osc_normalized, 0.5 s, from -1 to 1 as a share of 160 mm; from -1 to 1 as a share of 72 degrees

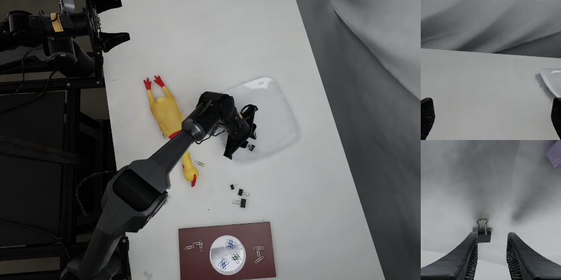R 464 -48 35, 42 -31 -85, 65 76 5, 25. L 182 309 196, 98 5 -18, 6 -100 5, 100. Camera 319 -160 757, 4 19 -98, 98 -21 0

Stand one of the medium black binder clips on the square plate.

[-0.034, -0.020, -0.066, -0.040, 0.029, 0.030, 0.50, 0.000, 0.000, 0.000, 0.000, 0.000, 0.000, -1.00]
